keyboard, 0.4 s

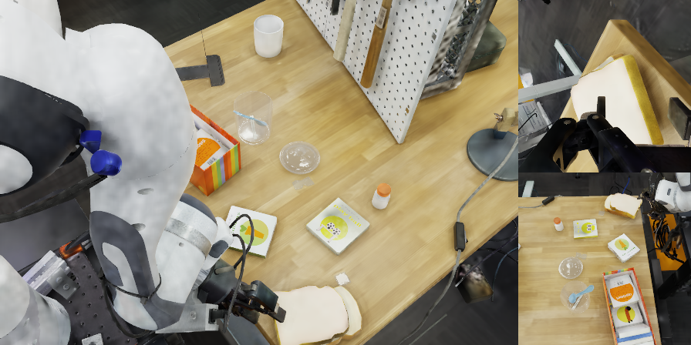R 14 883 324, 68 71 -20, -68 71 21, 62. Camera 944, 0 81 58, 100 0 0

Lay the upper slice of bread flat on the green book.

> d14 f20 s2 x1
